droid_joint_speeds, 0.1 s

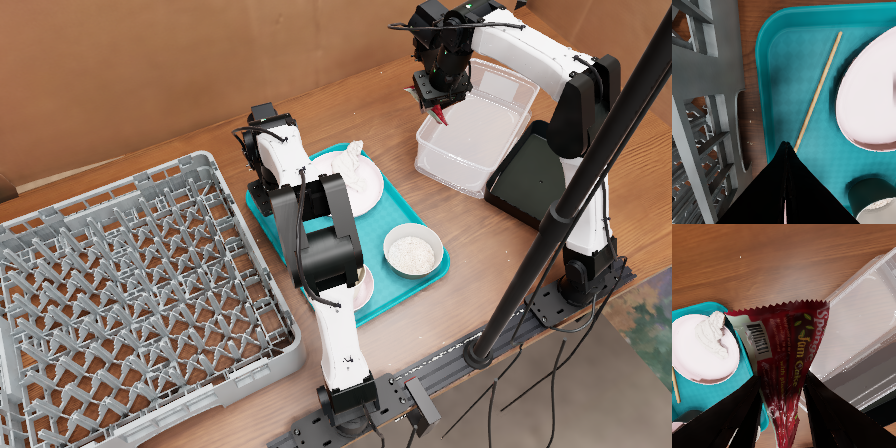R joints 11 119 116 -77 4 21, 439 -182 173, 19 -4 -98, -18 -98 0, 34. L joints -8 114 92 -62 -2 -11, 400 190 95, 10 1 -99, 2 -100 0, 0. Camera -155 363 941, 47 -25 -84, -47 -88 0

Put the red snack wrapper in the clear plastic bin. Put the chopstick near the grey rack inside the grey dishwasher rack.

[-0.29, -0.02, -0.03, 0.00, 0.01, 0.02, 1.00, 0.00, 0.00, 0.00, 0.00, 0.00, 0.00, 1.00]
